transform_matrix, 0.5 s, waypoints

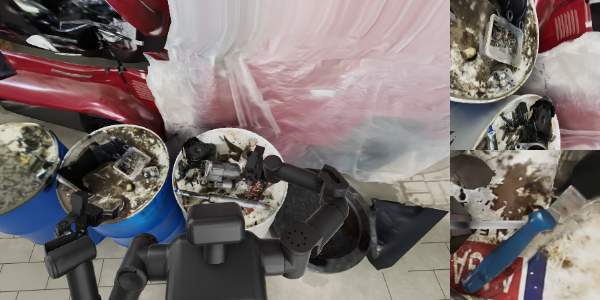R 413 -169 13, 0 0 -100, -42 -91 0, 8. L 261 424 231, 76 -31 -57, -39 -92 -3, 107. Camera -120 -28 1176, 53 -2 -85, -4 -100 -1
right matrix: 0.907 -0.421 0.003 0.413 -0.421 -0.907 0.001 -0.169 0.003 -0.002 -1.000 0.013; gripper: 0.008
left matrix: 0.513 -0.394 0.762 0.261 -0.246 -0.919 -0.309 0.424 0.822 -0.029 -0.568 0.231; gripper: 0.107

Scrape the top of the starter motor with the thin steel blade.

right matrix: 0.940 -0.342 0.003 0.408 -0.342 -0.940 0.001 -0.164 0.002 -0.002 -1.000 0.014; gripper: 0.000
